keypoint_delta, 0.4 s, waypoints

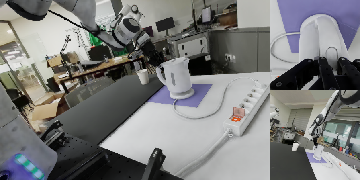R 105 214 796, 38 88 -28, 67 -5 74, 17. Camera 382, -10 35 93, 96 28 0

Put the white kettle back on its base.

R499513499515497513493498489
